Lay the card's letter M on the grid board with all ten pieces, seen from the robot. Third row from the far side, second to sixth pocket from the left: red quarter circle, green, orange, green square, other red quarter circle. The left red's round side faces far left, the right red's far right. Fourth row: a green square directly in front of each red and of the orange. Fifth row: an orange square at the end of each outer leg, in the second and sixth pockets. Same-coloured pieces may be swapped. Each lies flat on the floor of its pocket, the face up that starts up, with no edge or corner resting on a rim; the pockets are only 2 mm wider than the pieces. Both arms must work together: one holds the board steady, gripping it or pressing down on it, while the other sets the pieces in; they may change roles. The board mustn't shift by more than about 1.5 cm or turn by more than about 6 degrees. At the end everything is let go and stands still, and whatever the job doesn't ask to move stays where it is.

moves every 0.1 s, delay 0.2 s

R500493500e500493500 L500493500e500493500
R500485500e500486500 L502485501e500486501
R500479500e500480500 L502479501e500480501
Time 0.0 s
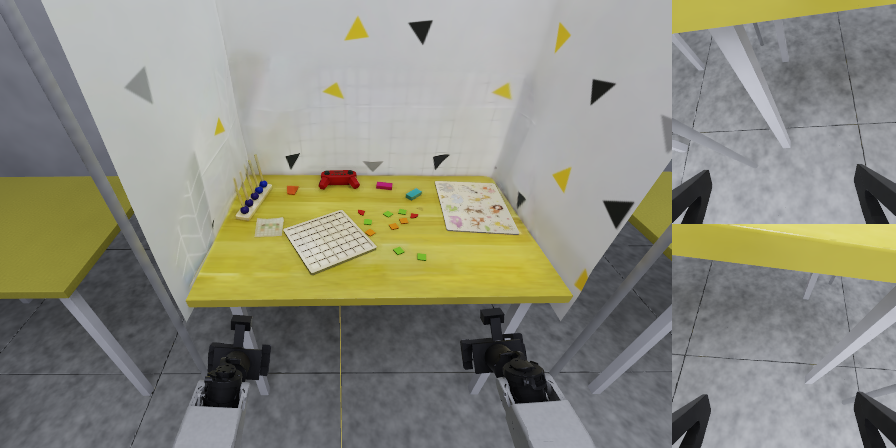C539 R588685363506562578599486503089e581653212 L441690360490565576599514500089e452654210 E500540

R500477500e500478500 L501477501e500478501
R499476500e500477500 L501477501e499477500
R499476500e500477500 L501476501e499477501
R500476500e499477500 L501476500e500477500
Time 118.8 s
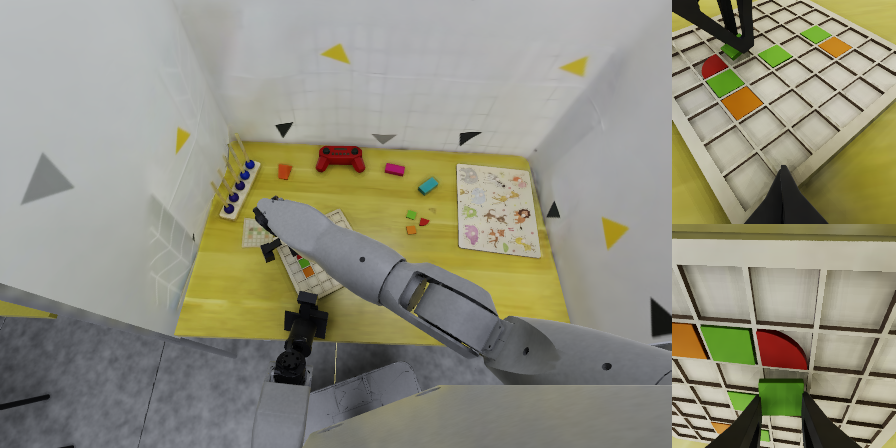C564 R481716338531595500457515589024e543635271 L484716304518551584598501479000e474642160 E483564

R498499499 L500502497
R497499499e503496507 L500502497
R498500499e504496509 L500502497
L500502497
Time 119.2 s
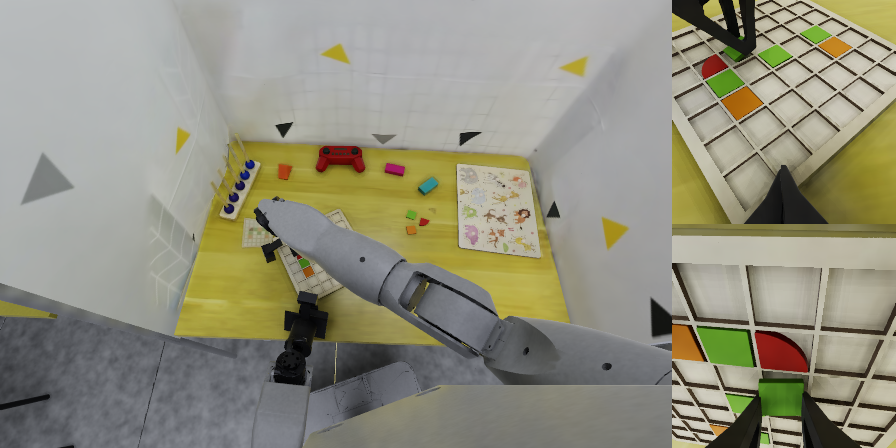C564 R481717337531595499457515589024e544634272 L484716304518551584598501479000e474642160 E483564

R500498502 L500502497
L500502497
L500502497
L500502497
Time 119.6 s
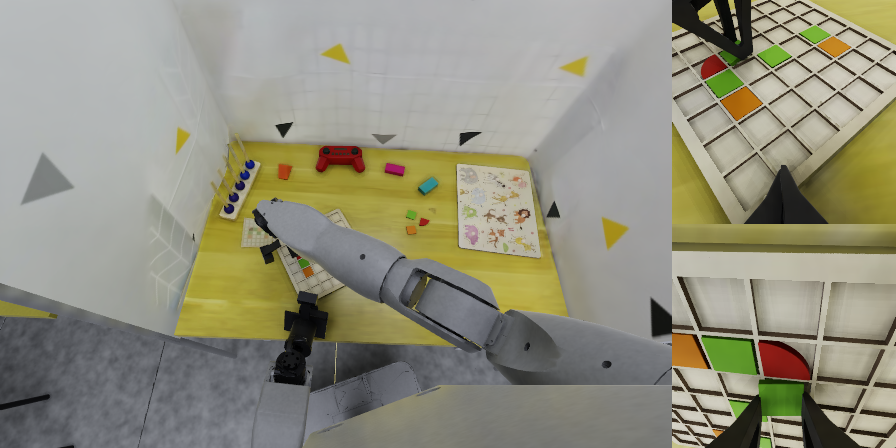C564 R480717337531595499457515589024e544634273 L484716304517551584598501479000e474642160 E483564

L500502497
L500502497
L500502497
L500502497
L500502497
L500502497
L500502497
L500502497
R500497500 L500502497
R500495500 L500502497
R499495500500500500507 L500502497
R500497500500500500507 L500502497
R500498499500500500504 L500502497
R500498500 L500502497
R500498500 L500502497
L500502497
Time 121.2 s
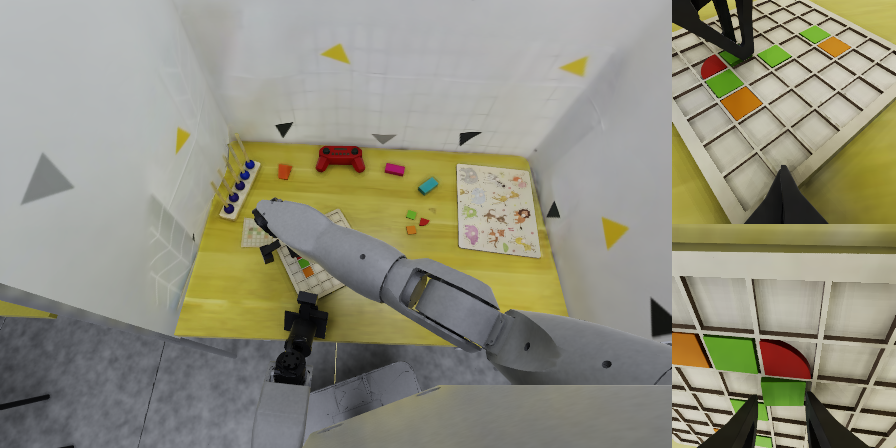C564 R480716337531595499457515589030e545634273 L484716304517551584598501479000e474642160 E483564

R500492500 L500502497
R500486500 L500502497
R501487501500500508476e524504503 L500502497
R503493502501500515476e536509497 L500502497
R511497505501501517489 L500502497
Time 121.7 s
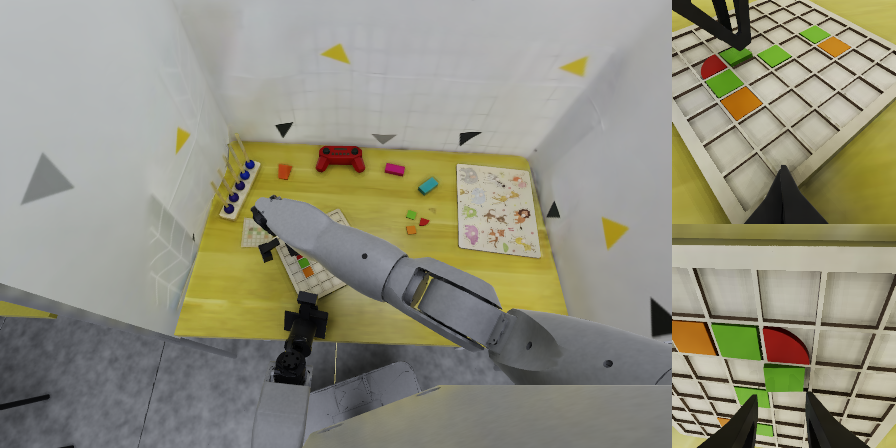C564 R478712337527596499456514589018e549635273 L484716304517551584598501479000e474642160 E483564

R516503501500501516506 L500502497
R511506495499500513505 L500502497
R505506494500499509500 L500502497
R500503496500500504500 L500502497
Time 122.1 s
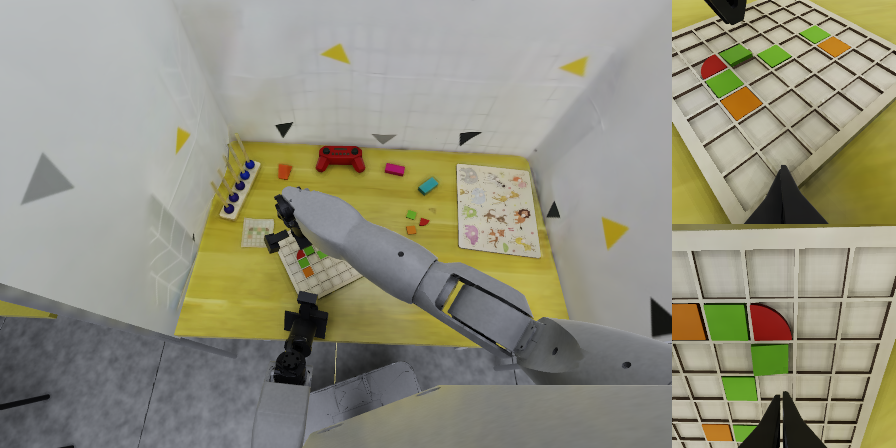C564 R483711340505600500455502589002e559639271 L484716304517551584598501479000e474642160 E483564

R498499497 L500502497
R498497500 L500502497
R497496501 L500502497
R497497501 L500502497
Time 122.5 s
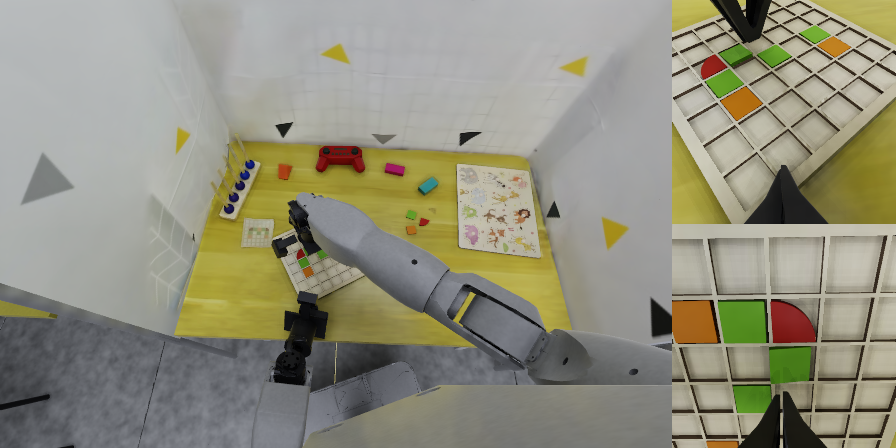C564 R484714338502600500455501589002e563640268 L484716304517551584598501479000e474642160 E483564

R498497500 L500502497
R498498499 L500502497
L500502497
L500502497
